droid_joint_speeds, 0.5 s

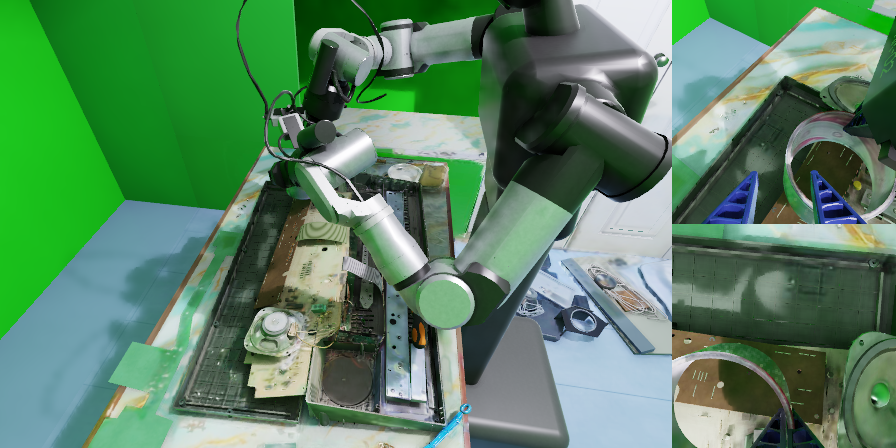R joints -76 -37 49 -97 -58 95 -32, 457 -61 160, 37 6 -93, 17 -99 0, 3. L joints -34 30 -11 -113 56 71 105, 467 22 201, 49 -69 -53, -82 -58 0, 33. Camera 253 709 702, 11 -73 -68, -99 -16 0

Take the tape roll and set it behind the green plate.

[0.00, 0.00, 0.00, 0.00, 0.00, 0.00, 0.00, 1.00, -0.02, -0.08, -0.08, 0.15, -0.08, -0.11, 0.07, 0.69]
